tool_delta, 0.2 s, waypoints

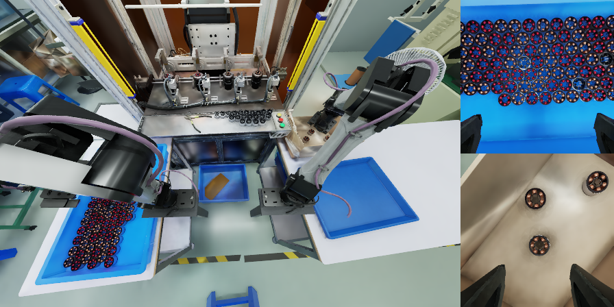R 483 559 466, 28 91 30, 71 1 -70, 53. L -499 441 107, -42 91 -2, -5 -1 100, 90. Camera 565, 1 88 47, 100 -1 0

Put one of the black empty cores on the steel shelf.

R503506505498501501499 L502497501501501499500
